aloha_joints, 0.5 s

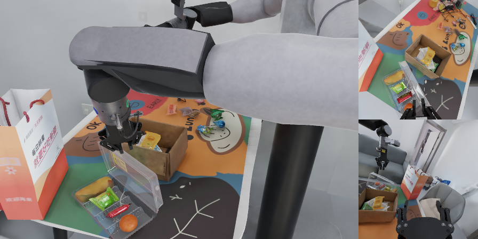R joints 49 57 -62 -86 49 -21 39, 506 -78 311, 34 94 -8, 88 -28 38, 70. L joints -31 84 38 -99 -36 37 -66, 381 340 195, 14 -46 -88, -84 -52 13, 13. Camera 117 814 570, 25 -83 -50, -96 -28 0
[-0.544, 1.470, 0.666, -1.719, -0.632, 0.642, -1.154, 0.19, 0.857, 0.991, -1.079, -1.497, 0.849, -0.372, 0.689, 0.99]

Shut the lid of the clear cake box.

[-0.526, 1.385, 0.638, -1.836, -0.575, 0.779, -1.037, 0.17, 0.857, 0.991, -1.079, -1.497, 0.849, -0.372, 0.689, 1.00]
